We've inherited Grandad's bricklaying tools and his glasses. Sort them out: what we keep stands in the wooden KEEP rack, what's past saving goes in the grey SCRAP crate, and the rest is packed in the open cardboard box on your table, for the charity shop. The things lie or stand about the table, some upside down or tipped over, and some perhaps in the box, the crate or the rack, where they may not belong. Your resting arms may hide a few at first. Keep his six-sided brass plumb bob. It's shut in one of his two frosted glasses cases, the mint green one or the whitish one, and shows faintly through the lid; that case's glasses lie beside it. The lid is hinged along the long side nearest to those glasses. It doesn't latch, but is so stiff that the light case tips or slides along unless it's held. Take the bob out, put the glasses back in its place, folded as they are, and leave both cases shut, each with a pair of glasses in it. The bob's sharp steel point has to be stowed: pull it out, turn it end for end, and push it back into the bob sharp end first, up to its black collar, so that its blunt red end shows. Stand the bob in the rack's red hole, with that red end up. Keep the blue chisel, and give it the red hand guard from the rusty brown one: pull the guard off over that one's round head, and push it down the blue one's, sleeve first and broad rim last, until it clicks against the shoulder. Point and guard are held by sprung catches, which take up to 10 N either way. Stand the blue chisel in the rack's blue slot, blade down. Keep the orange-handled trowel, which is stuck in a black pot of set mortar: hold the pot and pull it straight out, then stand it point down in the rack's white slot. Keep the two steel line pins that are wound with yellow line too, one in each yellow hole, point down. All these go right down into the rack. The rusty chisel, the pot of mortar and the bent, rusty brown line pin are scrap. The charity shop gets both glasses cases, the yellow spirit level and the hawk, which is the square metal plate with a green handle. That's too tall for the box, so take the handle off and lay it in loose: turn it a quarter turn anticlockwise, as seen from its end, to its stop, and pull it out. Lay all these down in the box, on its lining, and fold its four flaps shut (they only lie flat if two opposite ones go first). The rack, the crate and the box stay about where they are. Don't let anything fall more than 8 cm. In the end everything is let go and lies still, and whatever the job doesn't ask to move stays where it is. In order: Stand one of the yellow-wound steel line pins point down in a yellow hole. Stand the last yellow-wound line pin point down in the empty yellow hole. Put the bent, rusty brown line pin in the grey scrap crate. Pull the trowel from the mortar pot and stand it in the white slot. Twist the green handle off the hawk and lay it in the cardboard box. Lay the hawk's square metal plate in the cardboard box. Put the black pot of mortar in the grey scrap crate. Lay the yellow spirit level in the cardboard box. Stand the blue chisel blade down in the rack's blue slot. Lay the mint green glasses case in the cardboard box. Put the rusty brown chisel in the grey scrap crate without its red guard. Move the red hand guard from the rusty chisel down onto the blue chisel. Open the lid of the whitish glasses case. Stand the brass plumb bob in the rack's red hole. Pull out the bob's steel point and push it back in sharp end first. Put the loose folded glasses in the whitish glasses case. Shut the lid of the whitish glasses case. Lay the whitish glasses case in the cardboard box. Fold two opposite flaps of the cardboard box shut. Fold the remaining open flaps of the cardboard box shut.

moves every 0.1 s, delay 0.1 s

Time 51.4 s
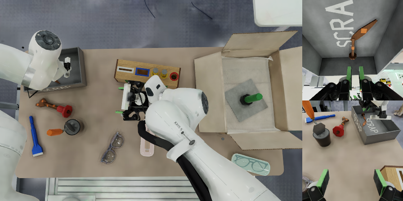C584 R463690271414550506508501600087e575609177 L373708304442581491514499401017e408615197

R472512486501493501500
R472513486500494501500
R472514486500493501500
R472516486500493501500
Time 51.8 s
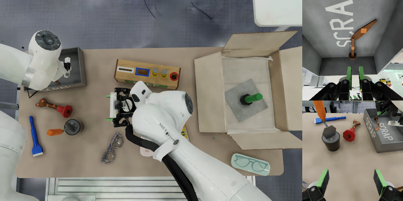C584 R451696263413549498498501600087e570613181 L373708304442581491514499401017e408615197

R473516487500493501500
R473515487500493501500
R473515486500493501500
R472516487500495501500
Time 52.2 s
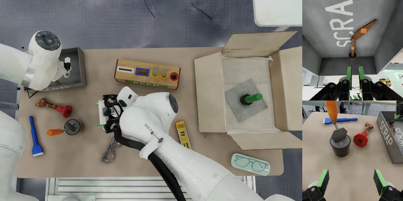C584 R441701257413548489488501599087e566618184 L373708304442581491514499401017e408615197

R473516488500497500500
R475515489
R483509494501499500500
R486507497
